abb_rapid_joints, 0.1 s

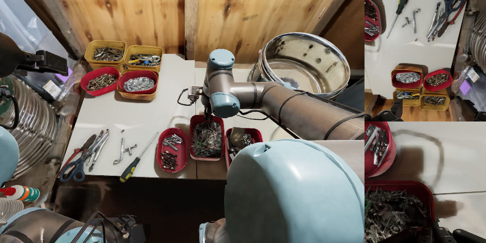R joints 90 -79 120 -127 -90 96, 455 -116 53, -7 1 -100, 99 -11 -7, 4. L joints 72 -126 111 -103 -82 -15, 380 307 422, 48 -1 -88, 1 100 0, 87. Camera 74 10 762, 45 -3 -89, -2 -100 2
T_ROB_R: MoveAbsJ [89.7,-79.3,120.5,-127.2,-89.5,96.3], vmax, fine, tool0;
T_ROB_R: g_MoveTo 3.6;
T_ROB_L: MoveAbsJ [72.0,-125.6,111.1,-103.5,-82.1,-15.1], vmax, fine, tool0;
T_ROB_L: g_MoveTo 87.1;

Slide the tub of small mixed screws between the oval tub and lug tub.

T_ROB_R: MoveAbsJ [89.8,-81.3,122.8,-127.7,-89.4,96.4], vmax, fine, tool0;
T_ROB_R: g_MoveTo 0.0;
T_ROB_L: g_MoveTo 87.2;
